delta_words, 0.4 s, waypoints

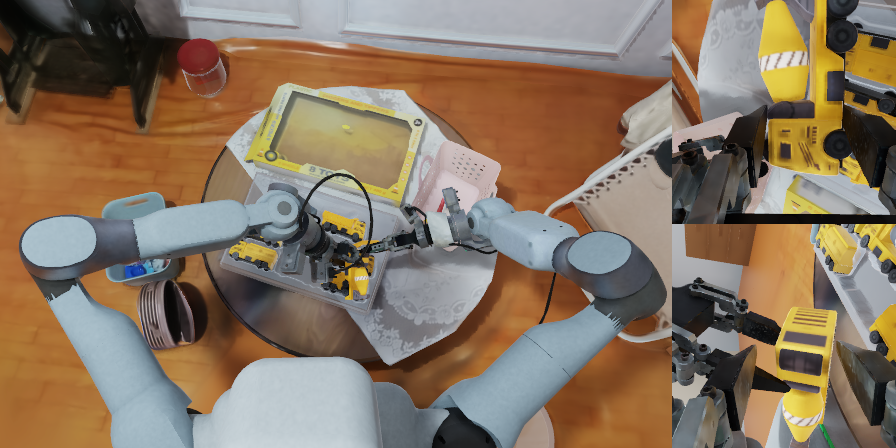R 64 1052 332, -93 32 -16, 27 92 28, 54. L 35 1059 301, 51 86 -7, -85 52 14, 47. Camera 1254, 0 93 36, 100 0 0

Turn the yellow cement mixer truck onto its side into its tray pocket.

R right 54 up 36 away 10 tipright 1 open 36 L left 18 away 5 tipnear 2 ccw 8 tipleft 3 close 13
